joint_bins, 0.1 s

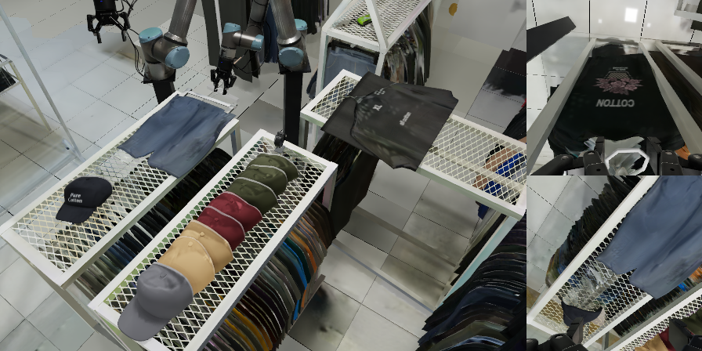R joints 45 -126 109 -96 -69 -42, 385 -408 425, 49 1 -87, -2 100 0, 88. L joints -13 -76 152 -178 -62 -66, 176 -40 -10, 42 -28 -87, 56 83 0, 48. Camera 1815 83 1309, -63 3 -77, 8 100 -3

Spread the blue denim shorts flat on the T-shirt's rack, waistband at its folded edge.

128 128 128 128 128 128 255 130 120 129 133 127 133 23
